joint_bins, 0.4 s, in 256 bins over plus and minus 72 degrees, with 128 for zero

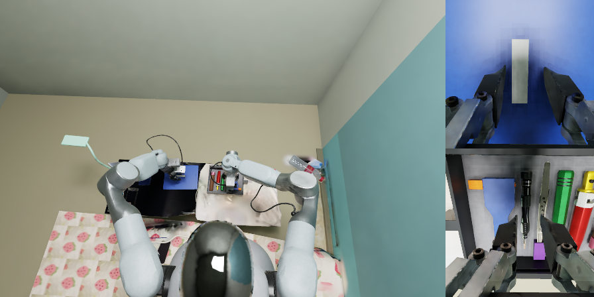R joints 13 73 -75 74 -26 25 -63, 470 -26 75, 0 1 -100, 2 100 1, 21. L joints -25 -58 118 -59 -56 -1 36, 507 289 16, 1 -21 -98, -100 -5 0, 35. Camera 73 -12 1376, 43 3 -90, 5 -100 -1

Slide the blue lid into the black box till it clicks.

128 128 128 128 128 128 128 58 129 127 128 129 128 128 128 0
